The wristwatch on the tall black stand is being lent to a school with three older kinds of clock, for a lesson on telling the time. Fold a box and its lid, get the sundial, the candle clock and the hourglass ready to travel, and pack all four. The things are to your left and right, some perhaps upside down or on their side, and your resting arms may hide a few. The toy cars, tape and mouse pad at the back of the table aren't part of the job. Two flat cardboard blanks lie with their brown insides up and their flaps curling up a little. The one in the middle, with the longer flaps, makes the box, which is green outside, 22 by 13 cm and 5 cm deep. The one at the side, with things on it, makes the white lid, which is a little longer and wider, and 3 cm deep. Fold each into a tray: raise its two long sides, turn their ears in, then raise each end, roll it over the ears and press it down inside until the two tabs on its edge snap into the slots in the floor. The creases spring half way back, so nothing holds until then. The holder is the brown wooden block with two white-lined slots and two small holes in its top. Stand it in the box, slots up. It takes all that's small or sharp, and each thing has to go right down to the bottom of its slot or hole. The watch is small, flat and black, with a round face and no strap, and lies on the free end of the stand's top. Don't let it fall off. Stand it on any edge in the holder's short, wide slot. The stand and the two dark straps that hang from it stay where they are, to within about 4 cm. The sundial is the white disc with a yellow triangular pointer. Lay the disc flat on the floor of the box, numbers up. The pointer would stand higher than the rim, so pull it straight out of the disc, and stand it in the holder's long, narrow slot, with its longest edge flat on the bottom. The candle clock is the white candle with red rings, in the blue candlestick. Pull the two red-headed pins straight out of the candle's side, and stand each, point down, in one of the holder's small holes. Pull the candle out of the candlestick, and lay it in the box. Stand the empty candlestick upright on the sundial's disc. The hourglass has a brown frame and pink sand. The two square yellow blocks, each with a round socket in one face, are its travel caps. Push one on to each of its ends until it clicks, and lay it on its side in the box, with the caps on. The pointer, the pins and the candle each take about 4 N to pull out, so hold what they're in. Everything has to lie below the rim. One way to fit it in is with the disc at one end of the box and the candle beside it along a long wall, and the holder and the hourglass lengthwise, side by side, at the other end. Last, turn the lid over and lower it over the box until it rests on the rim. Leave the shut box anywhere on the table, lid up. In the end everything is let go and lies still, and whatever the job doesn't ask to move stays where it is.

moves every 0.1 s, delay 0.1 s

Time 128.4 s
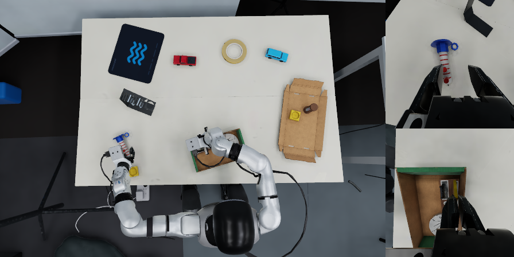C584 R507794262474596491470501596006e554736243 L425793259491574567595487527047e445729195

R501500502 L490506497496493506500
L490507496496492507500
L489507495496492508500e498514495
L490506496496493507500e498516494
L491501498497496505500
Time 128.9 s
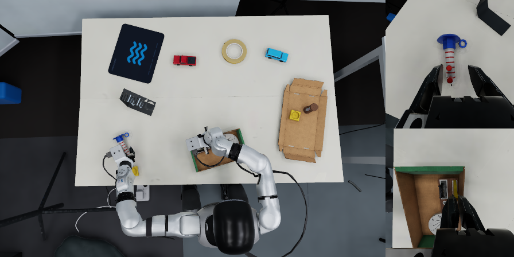C584 R507794263474596492471500596006e554736243 L423797258479576561592495538047e445732194

L491494502500499505500
L492498498499499503500
L493499498
L494499498
L493500497
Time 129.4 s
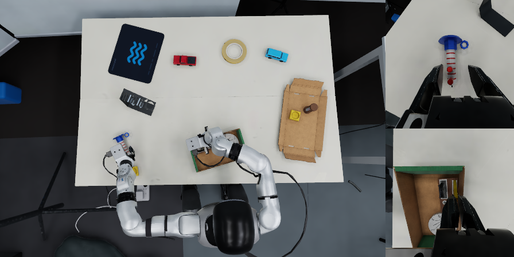C584 R507794263474596492471500596006e554736243 L423796259476576561592497540047e445735194

L495500497
L496499499
hold
hold
hold
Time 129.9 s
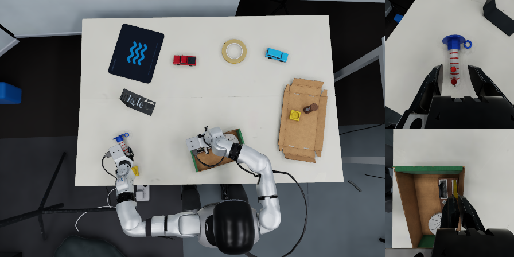C584 R507794263474596492471500596006e554736243 L421796258474576560591499540047e445735194

hold
R502502501499500501495
R504504502
R504504501
R502504501
R500504500
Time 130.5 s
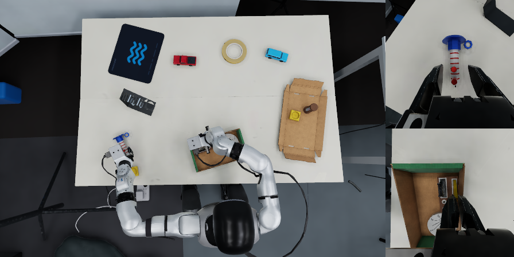C584 R508795263473596492471500596006e555737243 L421796258474576560591499540047e445735194

R500505499
R499506498
R499507498
R499509499
R499509499
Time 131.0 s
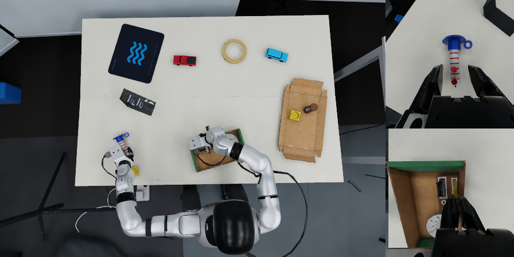C584 R508797263473596491471500596006e555738243 L421796258474576560591499540047e445735194

R499512499
R501510498
R500505499
hold
hold
